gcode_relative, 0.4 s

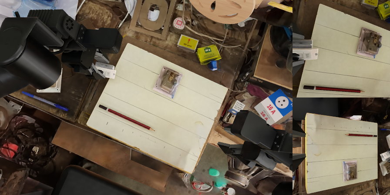R 372 -210 169, 2 53 -85, 100 -4 0, 29. L 428 141 99, 1 -40 -92, -98 -18 7, 36. Camera 237 -66 930, 19 8 -98, 39 -92 0

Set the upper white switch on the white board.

T1 G91 G1 X0.0 Y0.0 Z0.0 A0.0 B0.0 C0.0 S29.9
T2 G91 G1 X-28.8 Y-103.3 Z8.7 A-2.9 B1.2 C-8.1 S22.4
